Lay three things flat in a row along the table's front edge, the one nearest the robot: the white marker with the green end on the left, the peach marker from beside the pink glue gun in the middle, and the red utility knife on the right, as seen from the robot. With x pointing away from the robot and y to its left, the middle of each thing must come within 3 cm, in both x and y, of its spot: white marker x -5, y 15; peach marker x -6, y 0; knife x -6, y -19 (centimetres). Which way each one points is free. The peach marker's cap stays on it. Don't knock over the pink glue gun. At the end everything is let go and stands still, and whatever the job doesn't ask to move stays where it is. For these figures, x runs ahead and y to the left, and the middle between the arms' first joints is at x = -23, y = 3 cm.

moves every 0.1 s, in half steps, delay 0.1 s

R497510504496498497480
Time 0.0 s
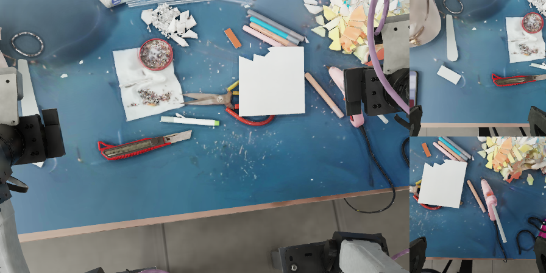C577 R567691312495589545599498515090 L433692294495589546599499512090

R495522507493496495480
R487554516482494487469
R480580525473490482479
R472614538462486472469
R472632548457488463479
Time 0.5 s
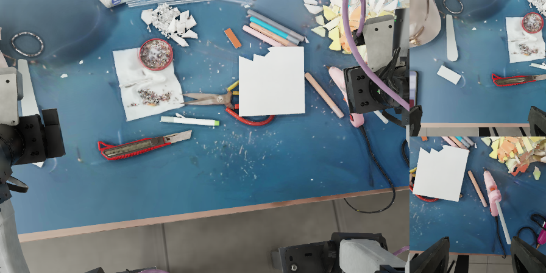C577 R563703314500595531597493522041 L433692294495589546599499512090

R474646553456490457483
R478648553457492453493
R489642545466494456500
R498634538474496459500
R512614528487500470500
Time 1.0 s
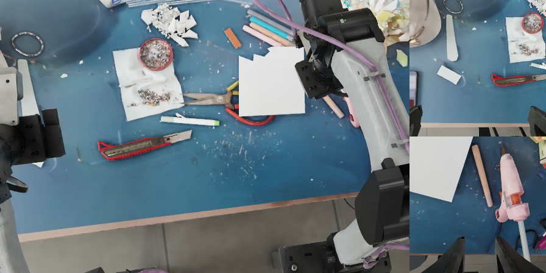C577 R557734323523597500591479536024 L433692294495589546599499512090

R521602521492502476500
R524582512498502486500
R525568510501500492500
R521548507503500494500
R519534509
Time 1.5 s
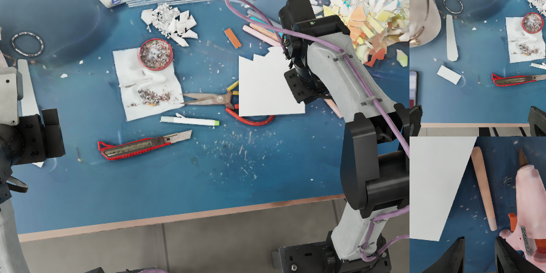C577 R560751324531595497589473537024 L433692294495589546599499512090

R515522508
R510514502
R510510498
R511508494495498495500
R511508492495498495500
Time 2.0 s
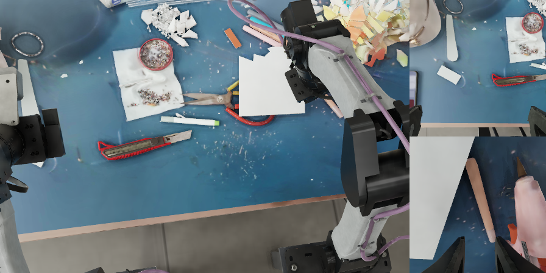C577 R560753326530595500589472536024 L433692294495589546599499512090

R511506492495500495500
R509506493494500497500
R507504495
R503500494
R501498496
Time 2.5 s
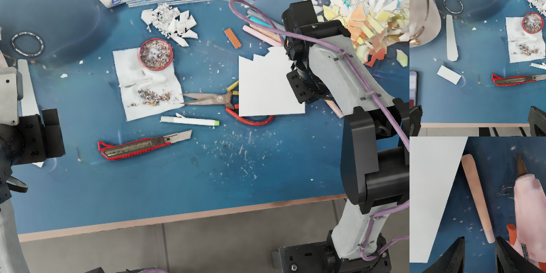C577 R561754325532595498588471537024 L433692294495589546599499512090

R501498496
hold
hold
hold
hold
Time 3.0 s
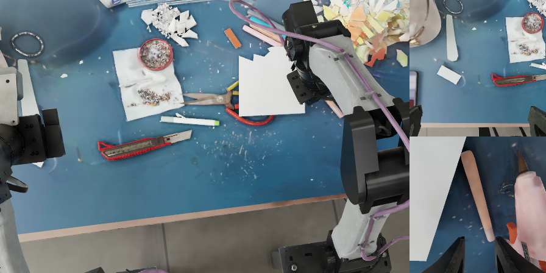C577 R562754325532595497588471537024 L433692294495589546599499512090

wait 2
R505512507500494500500
R513524510502490500500
R513526510502490500500
R511532510502494500500
R506530511
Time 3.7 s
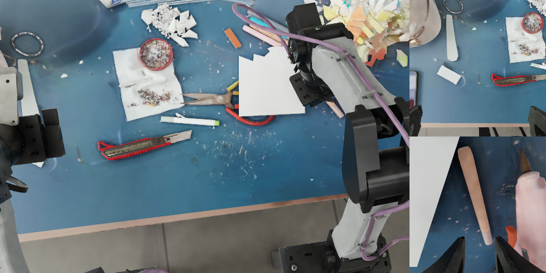C577 R563756324532595497587472540024 L433692294495589546599499512090

R506530511
R507528509
R507526509
R505526509
R505526509
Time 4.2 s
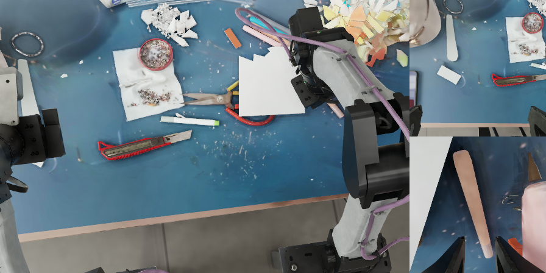C577 R565761325532595497587472541024 L433692294495589546599499512090

R505524509
R505518509
R503512507
R501508506
R499506506
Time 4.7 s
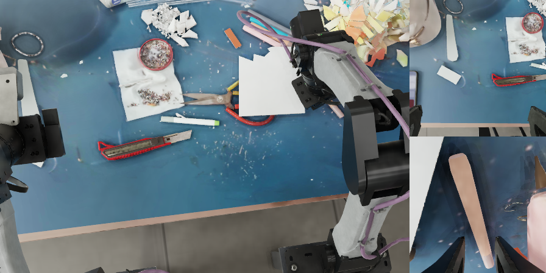C577 R565763325532595498587472541024 L433692294495589546599499512090

R499506504
R499506504
R499506504
R500504502
hold
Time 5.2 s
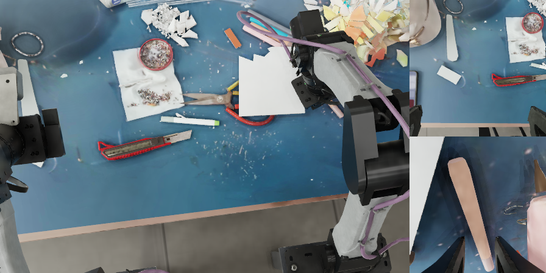C577 R565763326532595499587471541024 L433692294495589546599499512090

hold
hold
hold
R500500500500500500476
R500500500500500500476
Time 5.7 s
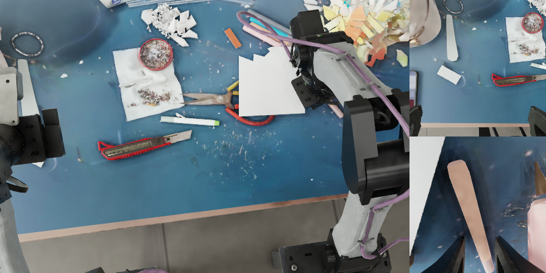C577 R566763326532595499586471541010 L433692294495589546599499512090

R498500500500500500491
R496502499500500502492
R492474501500500502492
R488448500500500502492
R482420501
R478396509
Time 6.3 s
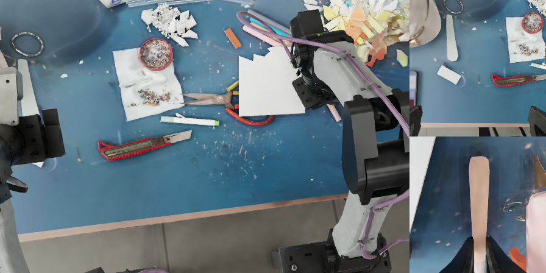C577 R566761325533594496586471542009 L433692294495589546599499512090

R478410509506500503492
R484434501
R489460492
R491472493
R490474500
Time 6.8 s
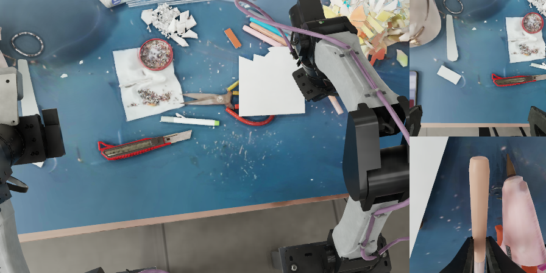C577 R564753326533594497586471543009 L433692294495589546599499512090

R490474502506502503492
R491474505506502503492
R493478507508502501492
R497486508
R497496504
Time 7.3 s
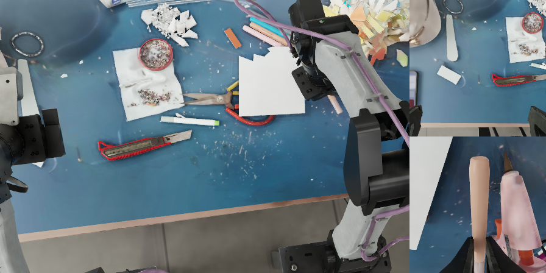C577 R563750326532595499587471541009 L433692294495589546599499512090

hold
hold
R502504502
R502504502
R502504502
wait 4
R493504493498494502492
R486504486498488502492
R461504462495472505492
R443504438493456509492
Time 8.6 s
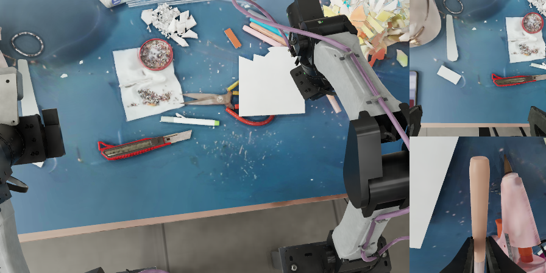C577 R561750325532595500585471544009 L433692294495589546599499512090

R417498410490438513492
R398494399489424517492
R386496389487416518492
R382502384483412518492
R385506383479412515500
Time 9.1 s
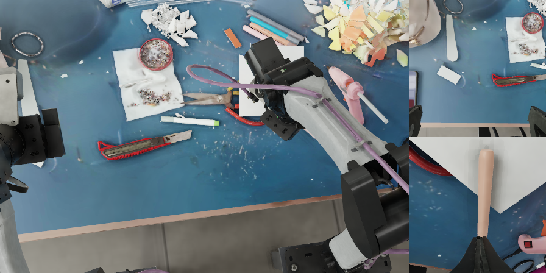C577 R541749306524597507557480580000 L433692294495589546599499512090

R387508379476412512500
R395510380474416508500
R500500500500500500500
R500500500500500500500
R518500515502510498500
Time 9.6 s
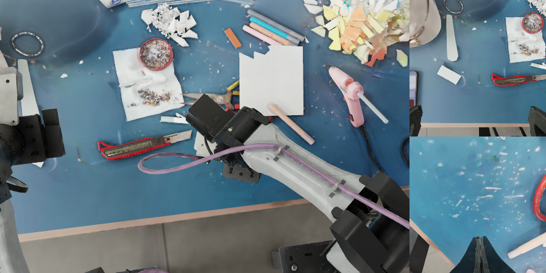C577 R527749294518598508528487595000 L433692294495589546599499512090

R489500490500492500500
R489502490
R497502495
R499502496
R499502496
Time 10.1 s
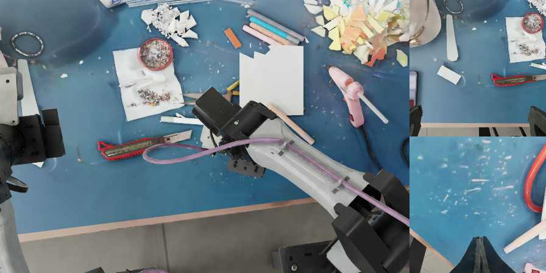C577 R526749293518598509525486596000 L433692294495589546599499512090

R506502501497504506520
R516502504498506512520
R538502514500514524525
R561504522502522537511
R581504529504530549506
R579504537509530560500
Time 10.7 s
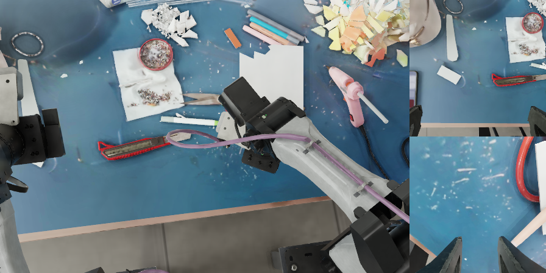C577 R536749296505600508540491591029 L433692294495589546599499512090

R567508537513526559500
R551508536517520557500
R529512533517512547500
R515514531518508541500
R498514524514502528500
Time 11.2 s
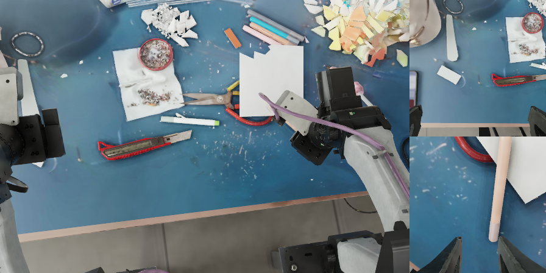C577 R550751302479596517562500579029 L433692294495589546599499512090

R489516517511498520500
R484512510508496513500
R490512502503496509500
R492510499501496506500
R494510497499498506500
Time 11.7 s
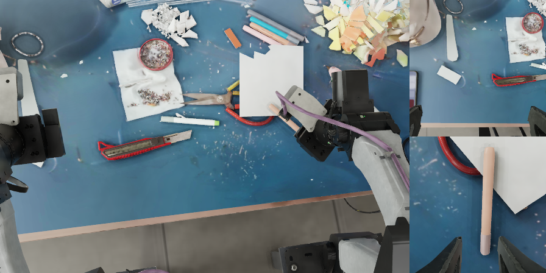C577 R550752305472594522562500579029 L433692294495589546599499512090

R495510495
R495510495
R497510493
R499506496
hold
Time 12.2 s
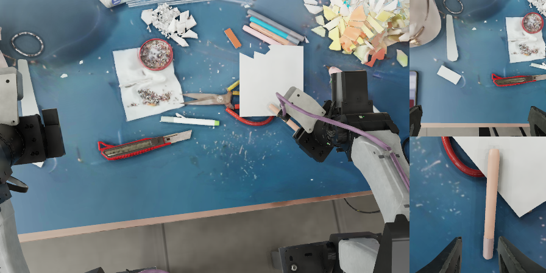C577 R549753304470593521561502579029 L433692294495589546599499512090

hold
hold
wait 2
R505516509499504496500
R510528516497508493500
R511532520497512493500
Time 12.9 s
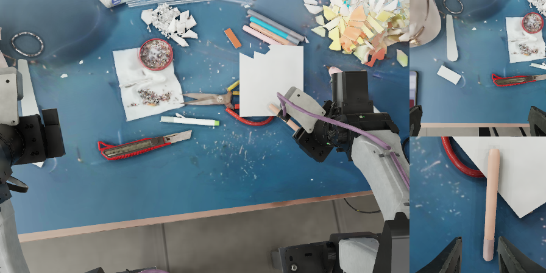C577 R549755305470593520561502579029 L433692294495589546599499512090

R509528518501510494500
R505522517503508494500
R502520514503506494500
R500518514503506494500
R500518512503506496500
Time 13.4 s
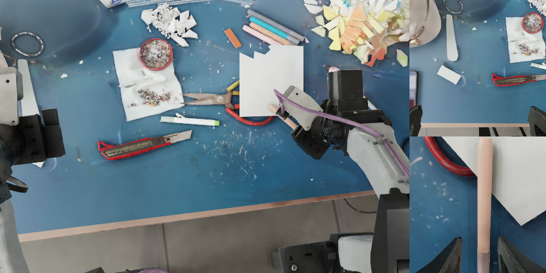C577 R550760307472594520563502577029 L433692294495589546599499512090

R496516510503504496500
R495518509
R495512509
R499508508
R499502506
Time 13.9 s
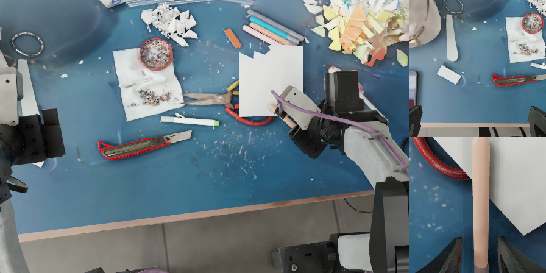C577 R549763308471593521564502577029 L433692294495589546599499512090

hold
hold
hold
hold
hold
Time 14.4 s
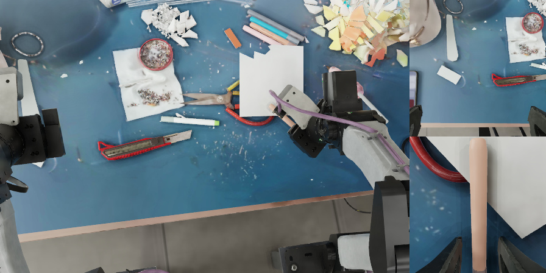C577 R549763308473594522564501577029 L433692294495589546599499512090

hold
hold
hold
hold
R500500500500500500470
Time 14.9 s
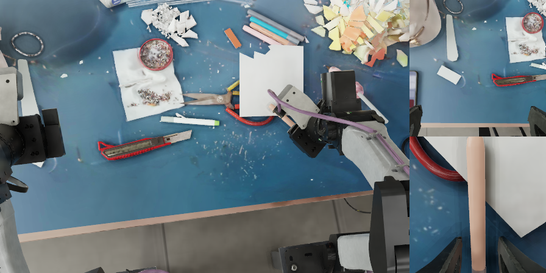C577 R549763308474594522565500576029 L433692294495589546599499512090

R500500500500500500470
R500500500500500500488
R500500500500500500492
R500500500500500500492
R500500500500500500492
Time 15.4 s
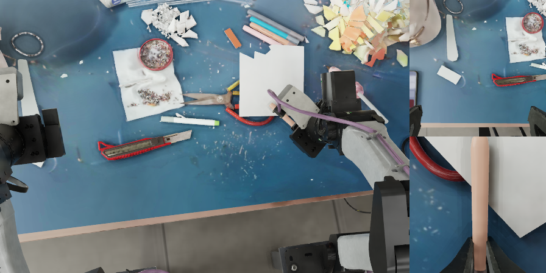C577 R549763308474594522565500576009 L433692294495589546599499512090

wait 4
R500474500
R500446500
R500420502
R499396508
R499422504
R499458492
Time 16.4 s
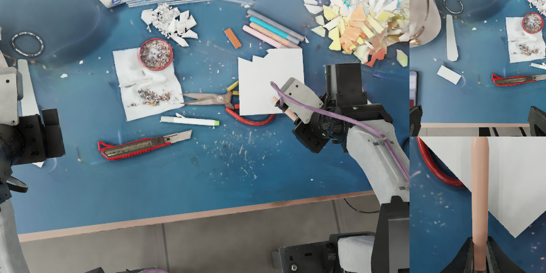C577 R549751311474593525565498576009 L433692294495589546599499512090

R500486486492500499492
R502490490
R500488498
R499486504
R501488506
